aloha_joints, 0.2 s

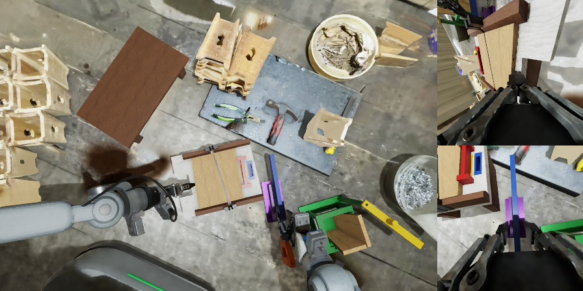R joints 16 30 -112 93 87 -1 2, 380 -294 113, 32 31 -90, 54 -84 -9, 35. L joints 49 -43 40 -101 56 7 19, 343 18 125, 43 -56 -71, -43 56 -71, 0. Camera 423 -39 1003, 8 4 -100, 41 -91 0
[0.853, -0.755, 0.692, -1.766, 0.984, 0.123, 0.331, 0.00, 0.272, 0.529, -1.959, 1.627, 1.522, -0.014, 0.031, 0.35]

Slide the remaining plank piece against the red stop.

[0.849, -0.759, 0.690, -1.761, 0.984, 0.120, 0.328, 0.00, 0.272, 0.529, -1.959, 1.627, 1.521, -0.014, 0.031, 0.35]
